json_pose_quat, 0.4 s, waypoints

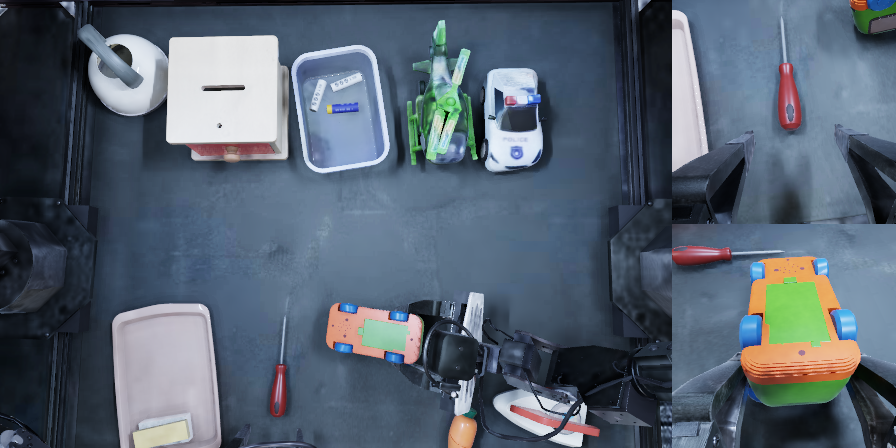R -91 -72 47, 14 82 -56, 99 -17 1, 60. L -227 99 52, 68 -5 -73, -7 -100 1, 64. Camera -11 -10 749, 11 4 -99, 1 -100 -4
{"right": {"position": [-0.091, -0.072, 0.047], "rotation": [0.301, -0.673, -0.571, -0.360], "gripper": 0.060}, "left": {"position": [-0.227, 0.099, 0.052], "rotation": [0.015, 0.929, -0.032, 0.368], "gripper": 0.064}}

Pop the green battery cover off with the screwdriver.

{"right": {"gripper": 0.019}, "left": {"position": [-0.211, 0.099, 0.033], "rotation": [0.015, 0.929, -0.030, 0.368], "gripper": 0.044}}
